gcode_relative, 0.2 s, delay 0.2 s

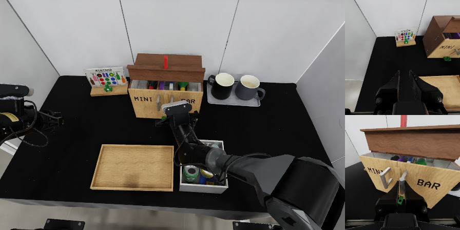R 403 -38 143, 92 30 -25, 31 -95 0, 10. L 298 299 226, 68 -1 -73, -2 -100 0, 22. Camera 21 -49 638, 57 1 -82, 2 -100 0

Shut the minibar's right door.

T1 G91 G1 X0.4 Y0.5 Z0.4 A0.0 B0.0 C-0.3 S23.6
T2 G91 G1 X0.0 Y0.0 Z0.0 A0.0 B0.0 C0.0 S23.4
